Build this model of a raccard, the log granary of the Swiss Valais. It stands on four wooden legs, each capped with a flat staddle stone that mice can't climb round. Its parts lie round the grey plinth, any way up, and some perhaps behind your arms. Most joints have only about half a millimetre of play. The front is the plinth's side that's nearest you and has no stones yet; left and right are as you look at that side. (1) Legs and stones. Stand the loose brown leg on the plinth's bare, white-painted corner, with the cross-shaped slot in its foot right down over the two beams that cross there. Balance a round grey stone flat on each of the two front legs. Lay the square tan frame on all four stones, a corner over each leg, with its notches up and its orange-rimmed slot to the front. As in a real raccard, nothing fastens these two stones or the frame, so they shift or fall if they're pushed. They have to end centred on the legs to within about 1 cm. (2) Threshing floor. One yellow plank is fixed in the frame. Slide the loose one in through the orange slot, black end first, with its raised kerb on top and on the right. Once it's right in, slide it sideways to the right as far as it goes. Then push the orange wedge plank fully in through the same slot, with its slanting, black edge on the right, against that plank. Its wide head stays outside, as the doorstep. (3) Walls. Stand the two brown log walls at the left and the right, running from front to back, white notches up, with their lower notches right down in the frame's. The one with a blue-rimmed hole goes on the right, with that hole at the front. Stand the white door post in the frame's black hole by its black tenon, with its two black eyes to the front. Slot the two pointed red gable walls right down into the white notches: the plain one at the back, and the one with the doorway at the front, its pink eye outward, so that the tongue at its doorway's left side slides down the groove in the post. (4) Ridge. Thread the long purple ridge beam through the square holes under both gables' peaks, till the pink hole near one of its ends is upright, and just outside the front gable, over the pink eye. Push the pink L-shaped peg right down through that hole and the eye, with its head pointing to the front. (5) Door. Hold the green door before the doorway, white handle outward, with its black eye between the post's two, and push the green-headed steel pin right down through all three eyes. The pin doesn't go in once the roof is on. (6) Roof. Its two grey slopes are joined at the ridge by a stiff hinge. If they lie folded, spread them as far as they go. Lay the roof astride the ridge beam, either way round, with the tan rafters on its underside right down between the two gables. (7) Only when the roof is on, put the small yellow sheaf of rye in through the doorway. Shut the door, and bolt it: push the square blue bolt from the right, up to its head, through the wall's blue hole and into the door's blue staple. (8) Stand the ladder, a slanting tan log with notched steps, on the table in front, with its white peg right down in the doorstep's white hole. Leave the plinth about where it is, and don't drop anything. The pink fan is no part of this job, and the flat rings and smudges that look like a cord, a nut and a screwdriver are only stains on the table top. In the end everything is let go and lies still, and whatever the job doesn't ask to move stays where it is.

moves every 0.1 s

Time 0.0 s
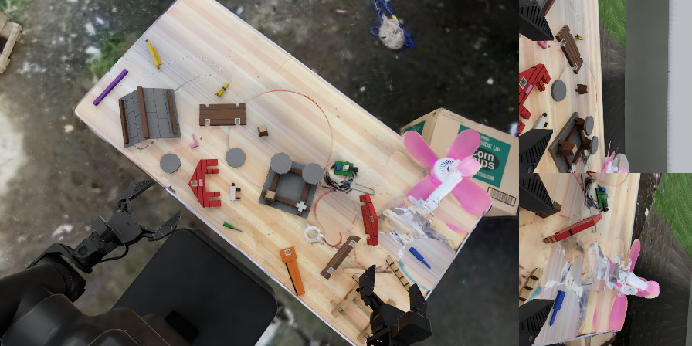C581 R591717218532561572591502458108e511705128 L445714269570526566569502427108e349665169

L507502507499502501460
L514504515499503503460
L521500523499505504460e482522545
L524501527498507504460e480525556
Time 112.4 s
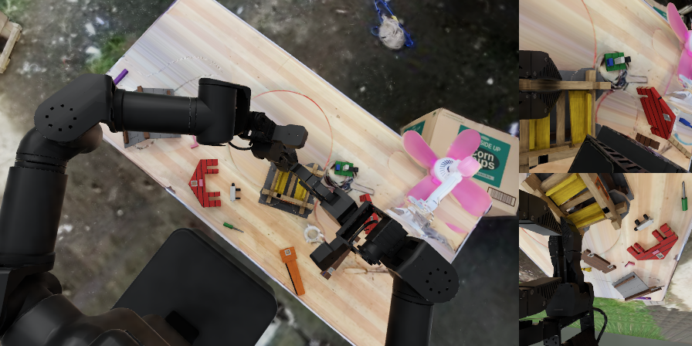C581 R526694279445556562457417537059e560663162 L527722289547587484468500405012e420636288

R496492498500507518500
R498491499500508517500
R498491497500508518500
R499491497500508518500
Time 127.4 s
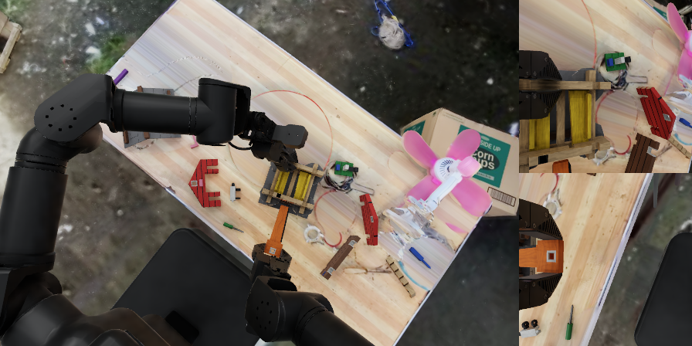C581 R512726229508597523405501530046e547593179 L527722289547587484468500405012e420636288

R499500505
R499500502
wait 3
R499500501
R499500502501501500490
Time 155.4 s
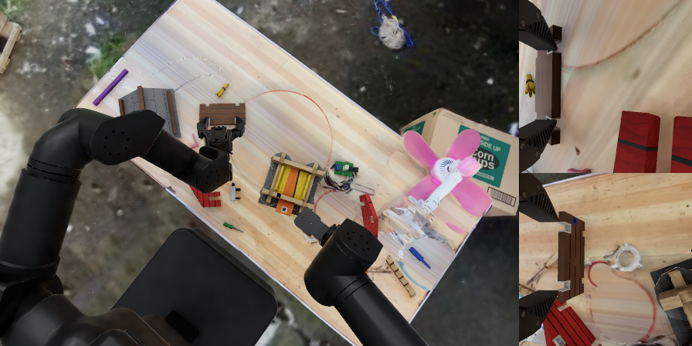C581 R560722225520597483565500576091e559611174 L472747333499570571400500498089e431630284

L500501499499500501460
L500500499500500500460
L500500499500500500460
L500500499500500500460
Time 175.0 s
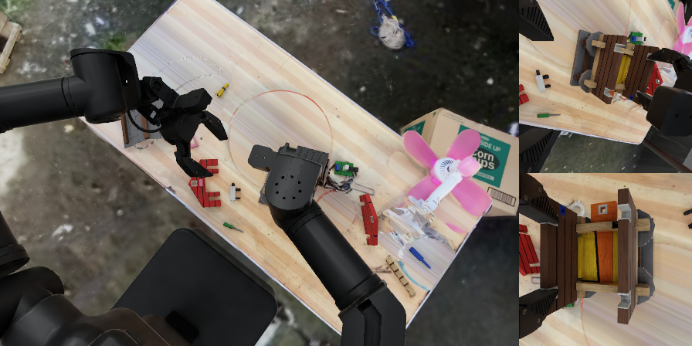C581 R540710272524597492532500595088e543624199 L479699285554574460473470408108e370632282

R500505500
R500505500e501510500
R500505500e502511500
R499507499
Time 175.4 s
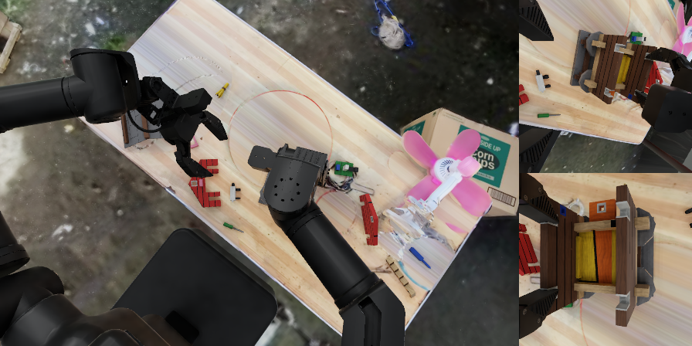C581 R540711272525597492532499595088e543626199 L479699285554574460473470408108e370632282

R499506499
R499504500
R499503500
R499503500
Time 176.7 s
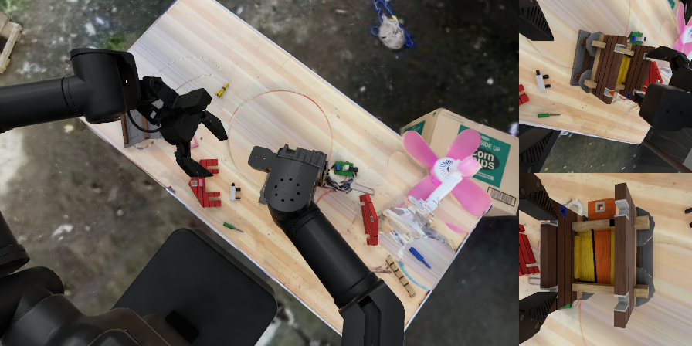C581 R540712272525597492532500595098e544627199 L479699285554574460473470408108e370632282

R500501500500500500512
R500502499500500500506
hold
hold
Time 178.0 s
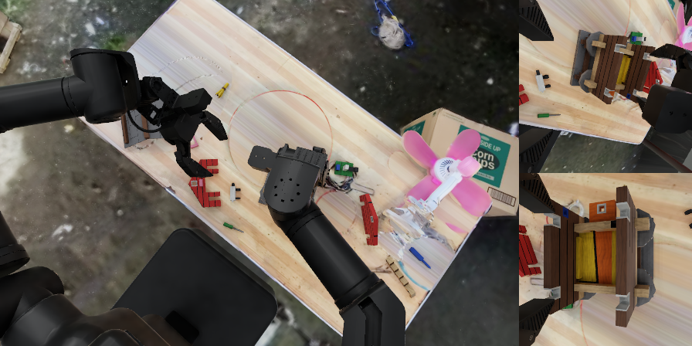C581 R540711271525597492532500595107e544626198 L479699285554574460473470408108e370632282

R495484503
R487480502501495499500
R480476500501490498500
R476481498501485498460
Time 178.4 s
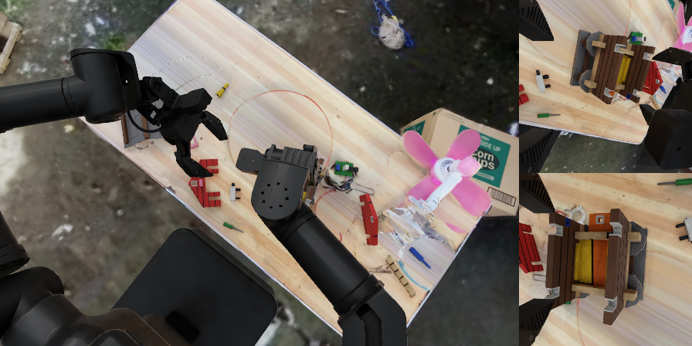C581 R534704271527596494523499597105e544621198 L479699285554574460473470408108e370632282

R477488498501482499460
R483490500500481501460
R490488504500482503460
R495486507501483505468e513499486
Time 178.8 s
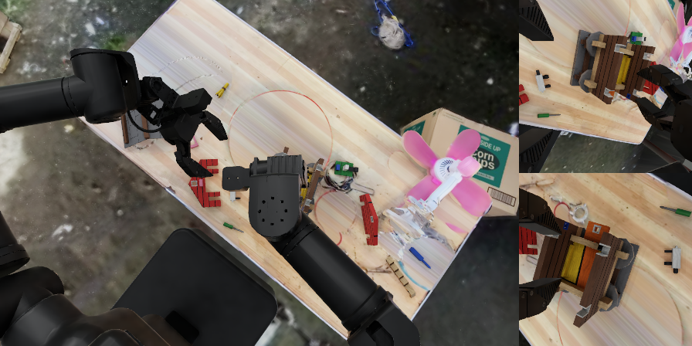C581 R527700271525597501496500600055e547618194 L479699285554574460473470408108e370632282

R497485508501482506478e513501486
R499487508500483507489
R501486509500484507500
R501486509500484508500
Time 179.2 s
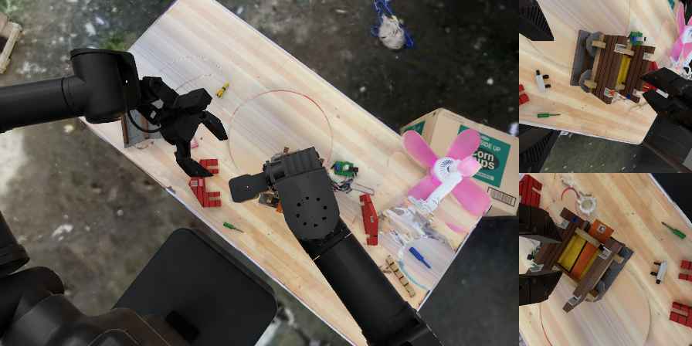C581 R526696274516599506473499596039e551619190 L479699285554574460473470408108e370632282

R501486509501484508500
R501488508502484508500
R499489508503484508500
R496491506504484506500
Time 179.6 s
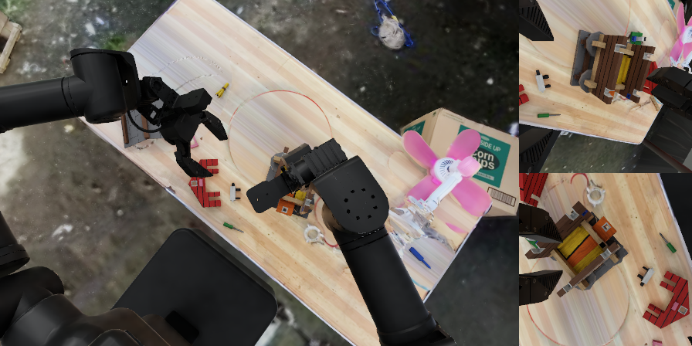C581 R526691277502599510450492586039e553620188 L479699285554574460473470408108e370632282

R493492504505484505500
R488497500507484503500
R484501497508484501500
R476507491509484497500
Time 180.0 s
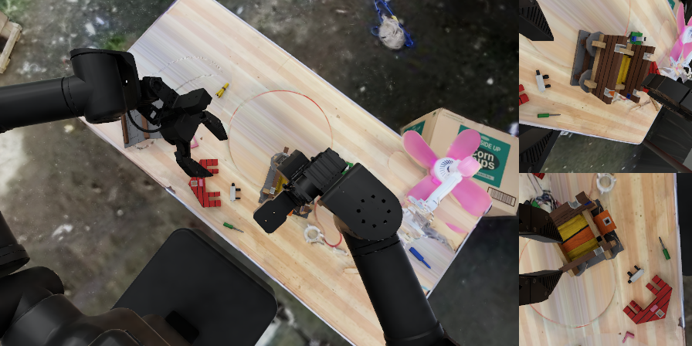C581 R519690277495598521429482568039e555622185 L479699285554574460473470408108e370632282

R473511489510486495500
R470515485509487493500
R472517484508489492500
R478514487505492494500e504511495
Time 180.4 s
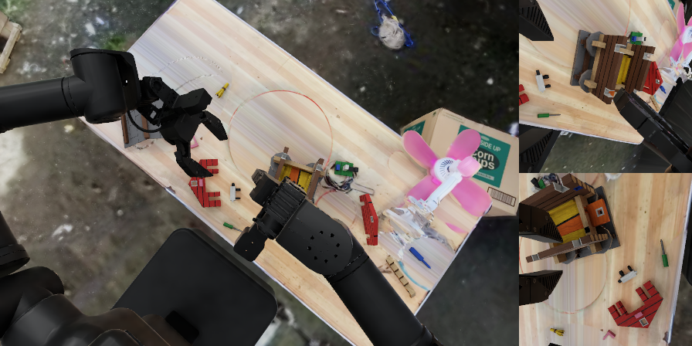C581 R509696272500594533417482553039e558623181 L479699285554574460473470408108e370632282

R479515487505492494500e503513498
R475518487507492492500
R476517486505492493500
R477519485505492493500
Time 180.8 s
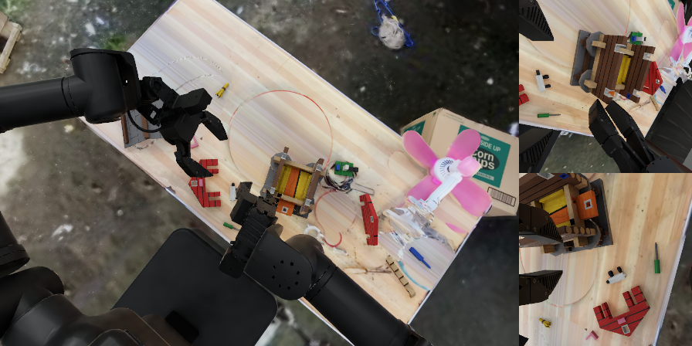C581 R501702268506591542410486542039e558628181 L479699285554574460473470408108e370632282

R477521487506492491500
R476522484504492492500
R478522486504492492500
R479525486504491490500
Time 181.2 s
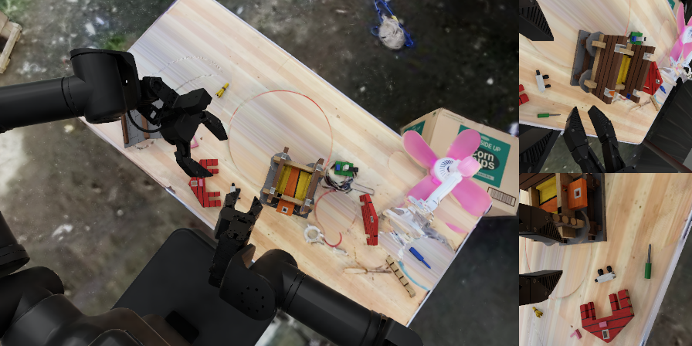C581 R493711263513585551405496531039e556632184 L479699285554574460473470408108e370632282

R480523486503492492500
R481525488503490493500e492518510
R481527490503488492500e491519510
R484524489501490494500
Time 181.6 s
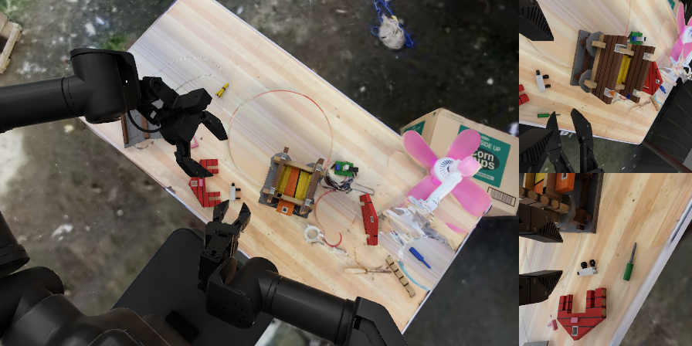C581 R485720259514581557402505518039e553638189 L479699285554574460473470408108e370632282

R489522494501491496500
R492521499501490497500
R494520499500491497500
R496515500501493497500
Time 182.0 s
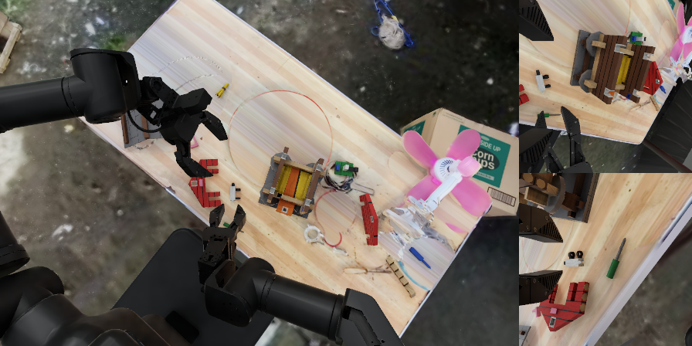C581 R482728259510579560401509505039e551641191 L479699285554574460473470408108e370632282

R498509500500496498500
R500507502
R501506505e499509500
R501507505e499510499
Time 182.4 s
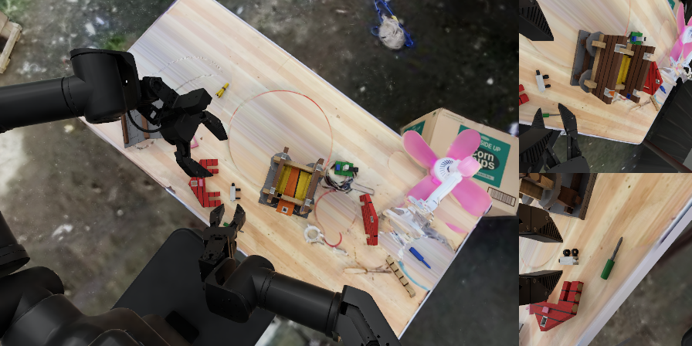C581 R482731259509580560401510502039e550642191 L479699285554574460473470408108e370632282

R500506505
R500505506501499500500
R500505505
R501504503
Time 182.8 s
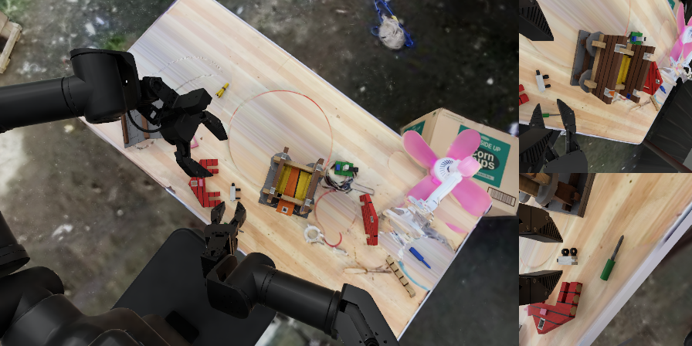C581 R482733261509579560401510502039e550644191 L479699285554574460473470408108e370632282

R500502501
hold
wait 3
R502508507
R503515513500499499500
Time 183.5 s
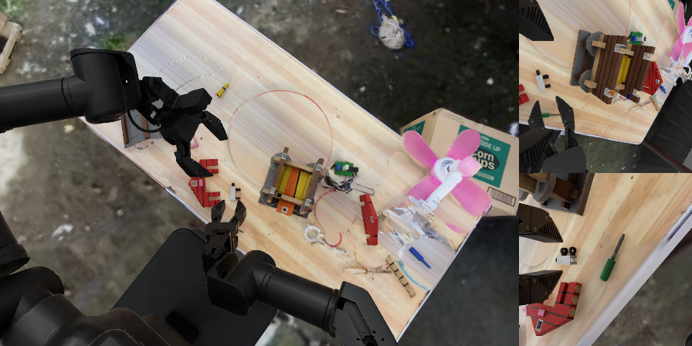C581 R482735262509579561400510501039e549645192 L479699285554574460473470408108e370632282

R503511509
R502509507
R501510508e498512499
R502511508e498513498
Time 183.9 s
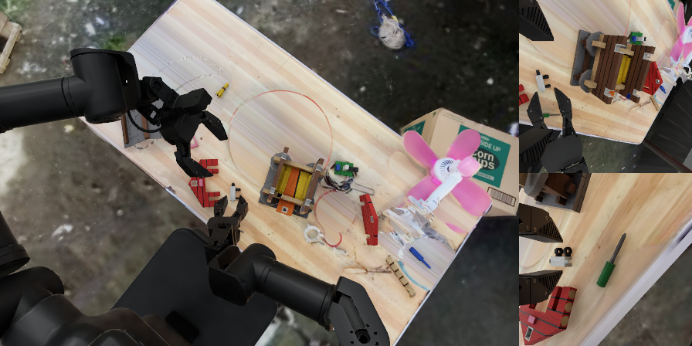C581 R483740266509579561401511500039e547648193 L479699285554574460473470408108e370632282

R501508507
R501505506
R500504505
R500505505
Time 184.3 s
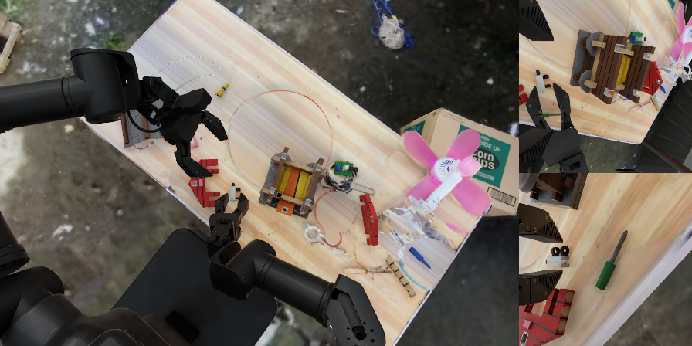C581 R483742269509579561401511501039e546650193 L479699285554574460473470408108e370632282

R500506505
R501506504e499510497
R501504502e501511495
hold
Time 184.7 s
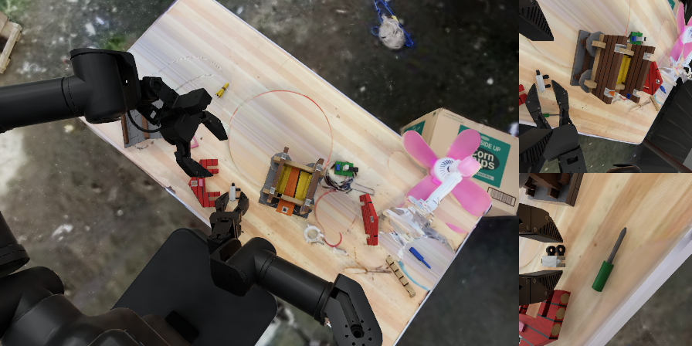C581 R483745270509579560401511500039e546653193 L479699285554574460473470408108e370632282

hold
R501499502501500500461
R501499502501500500461
R500500500500500500470
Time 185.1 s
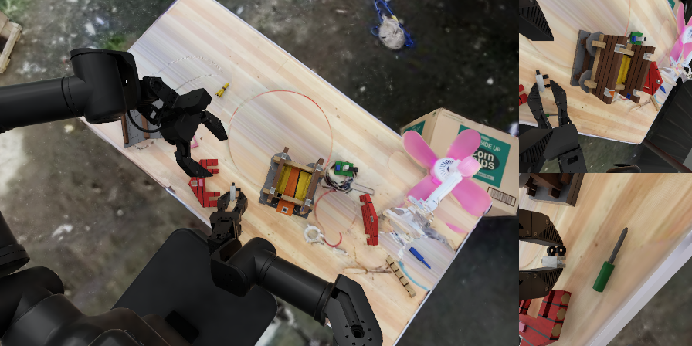C581 R483745270509579561401511500031e546653192 L479699285554574460473470408108e370632282

R500500500500500500470
R500499500500500500470
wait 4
R500490500
R500479501
R501469503499506505490
R503465503498512509490
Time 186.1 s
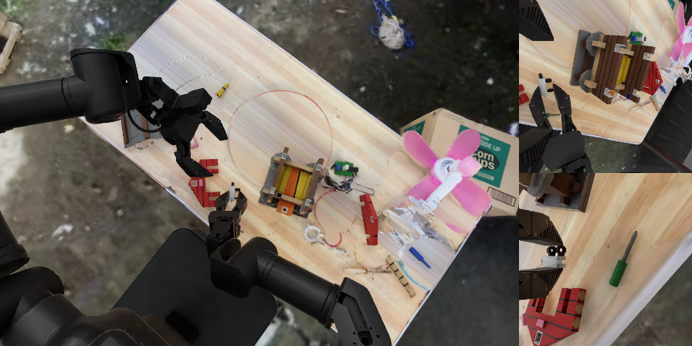C581 R484736269509581558400507506031e548650191 L479699285554574460473470408108e370632282

R504465505498514510490
R503469505498514511490e507502491
R503471505497515512490e506505491
R502475502496516512490
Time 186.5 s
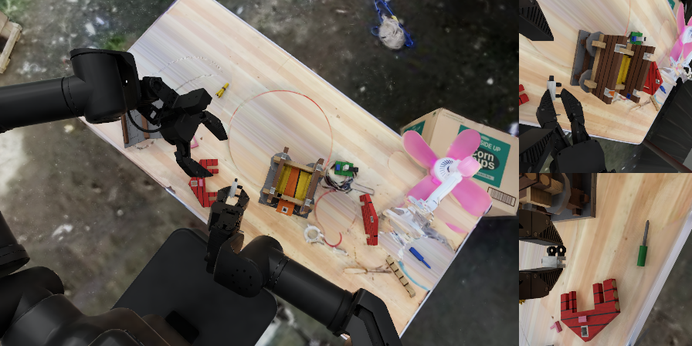C581 R485724270508585552404492527031e551650188 L479699285554574460473470408108e370632282

R502475503496515512490
R502477502496514512490
R504478503496515511490
R502479503495515512490
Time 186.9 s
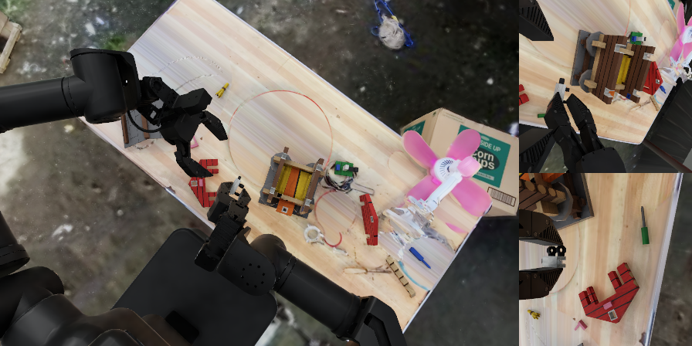C581 R486715271504590544415480548031e552650186 L479699285554574460473470408108e370632282

R502479503495514512490
R504479503495514512490
R504480503495514512490
R505480503495514512490
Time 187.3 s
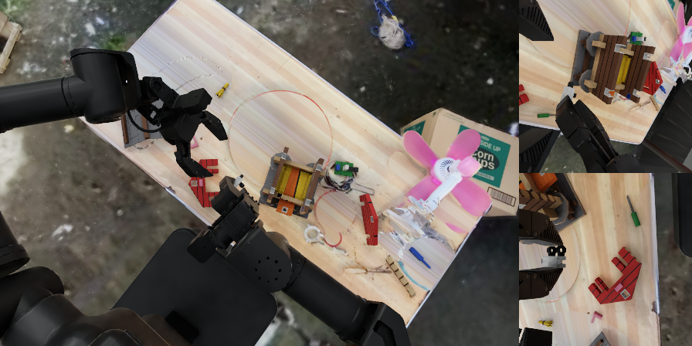C581 R487707271496593536431471566031e553650185 L479699285554574460473470408108e370632282

R505480502494514512490
R505480503494514513490
R505481503494514513490
R507481502494513513490
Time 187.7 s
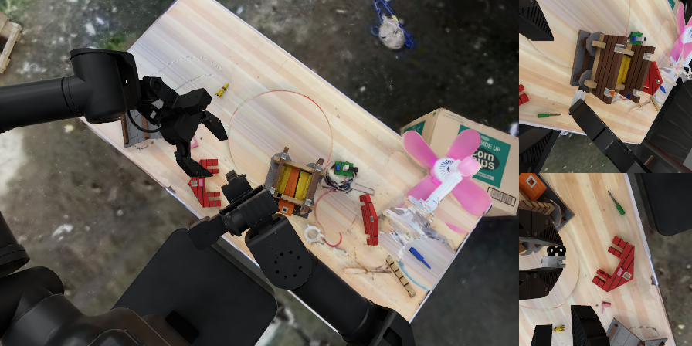C581 R489699271485595529451468581031e554651184 L479699285554574460473470408108e370632282

R507481502494513513490
R509482502493513513490
R510483502493513513490
R513484502494513514490
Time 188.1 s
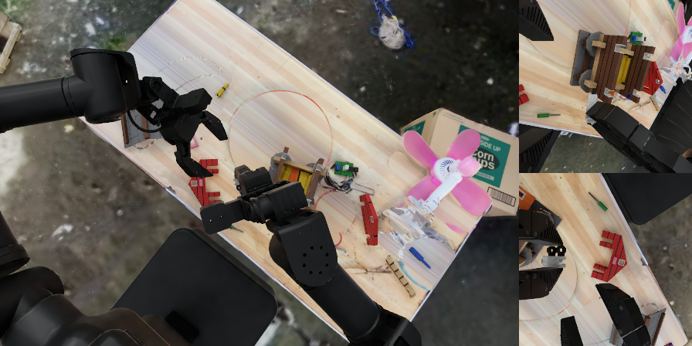C581 R492692272472593523473469591031e555652182 L479699285554574460473470408108e370632282

R516488500494512514490e508499488
R520493499494512514490e509499486
R522500499494512514490
R521507497493512514490
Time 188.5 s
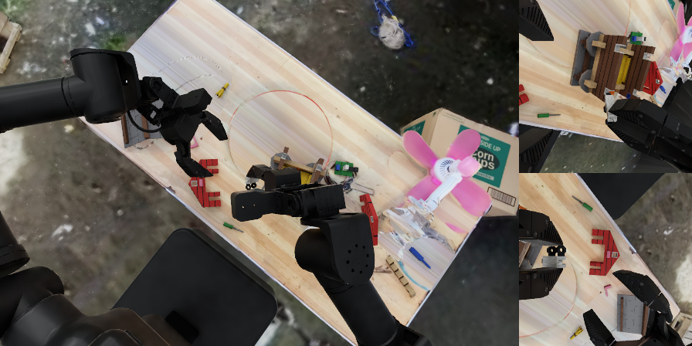C581 R499690271456588520494475597031e557653177 L479699285554574460473470408108e370632282

R520512495493512515490
R520512495494511515490
R523505493494511516490
R524497492494511516490
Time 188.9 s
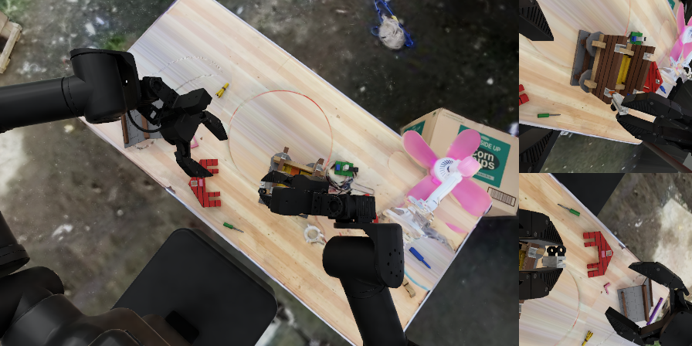C581 R507692268441578520513485598031e559659169 L479699285554574460473470408108e370632282

R525490492495511516490
R525486492495510516490
R519506494495509515490
R512526497496508514490
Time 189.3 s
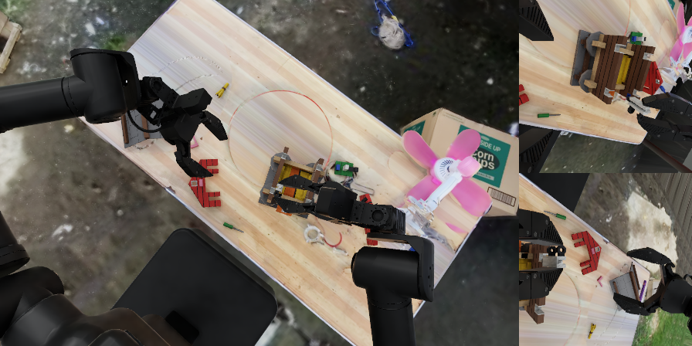C581 R515691265428565524528495596031e560662163 L479699285554574460473470408108e370632282

R505525497497505509490
R503521499498502503490
R500519501
R500522500
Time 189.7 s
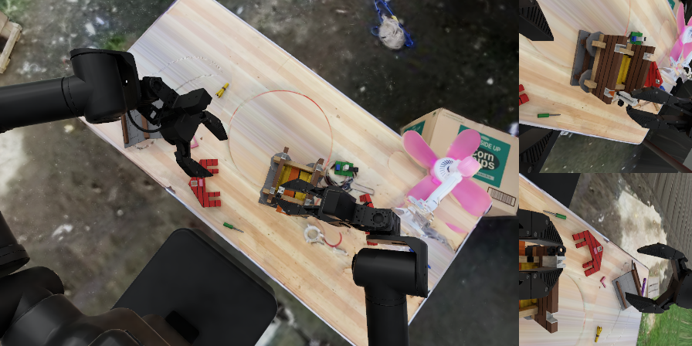C581 R516699265425561525531499595031e559666161 L479699285554574460473470408108e370632282

R499519499
R500515499
R499512500
R499511500
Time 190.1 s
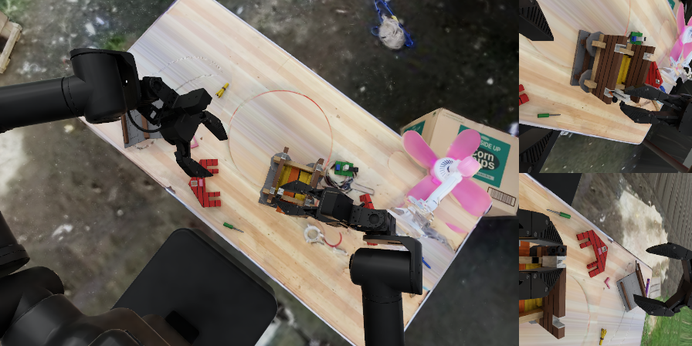C581 R516704265425561525531499595031e558668160 L479699285554574460473470408108e370632282

R499510500
R500510500
R500509500
R500509500
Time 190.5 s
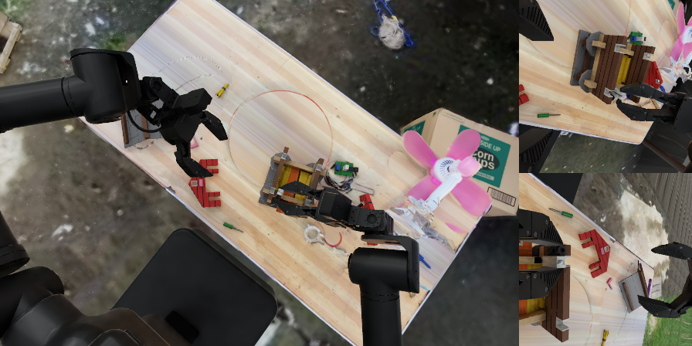C581 R516707265425561525531499595031e557669160 L479699285554574460473470408108e370632282

R500507500
R499504500
R499502500
R499502500
R499502500
R499502500
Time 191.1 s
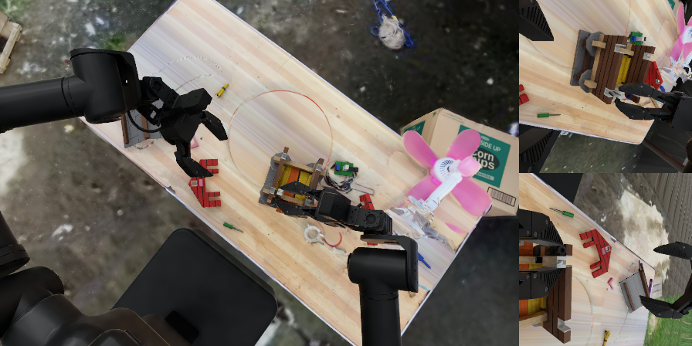C581 R516708265425561525531499595031e557670160 L479699285554574460473470408108e370632282

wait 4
R501501499
hold
hold
R502501499501500500490
R502503499
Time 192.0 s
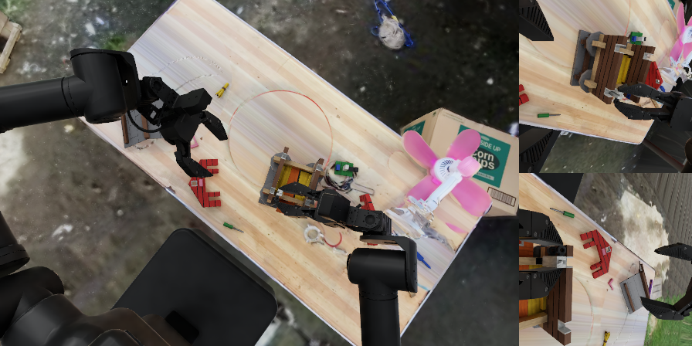C581 R516709265425561525531499595031e557670160 L479699285554574460473470408108e370632282

R502505500
R502504500
R500504500
R500504500
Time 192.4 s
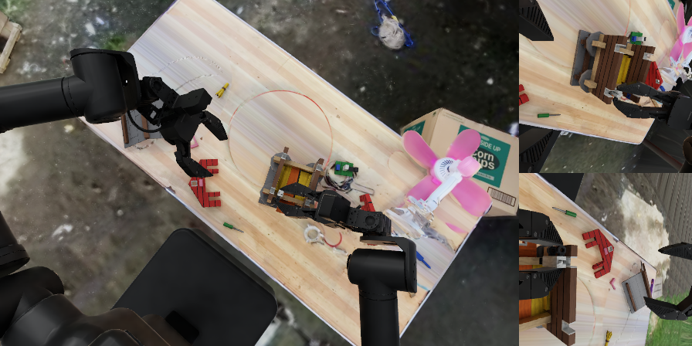C581 R516711264425561525531499595031e556671160 L479699285554574460473470408108e370632282

R500504500
R500504501
R500505501
R500505500
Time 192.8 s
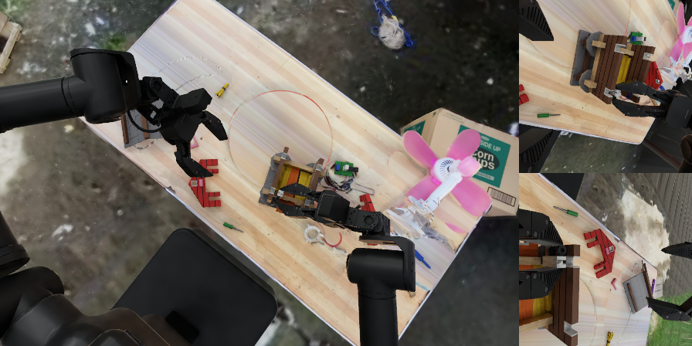C581 R516712265425561525531499595031e556671160 L479699285554574460473470408108e370632282

R500505500
R499504500
R499504500
R500503500
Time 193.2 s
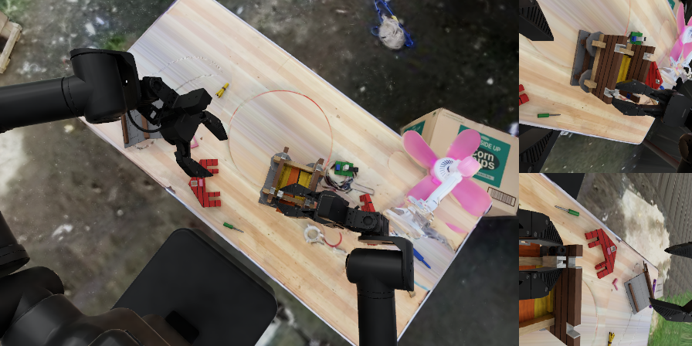C581 R516714265425561525531498595031e556672160 L479699285554574460473470408108e370632282

R500502500
R500502500
R500502500
R500502500
R500500500
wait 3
R500500500500500500523
R500500500500500500523
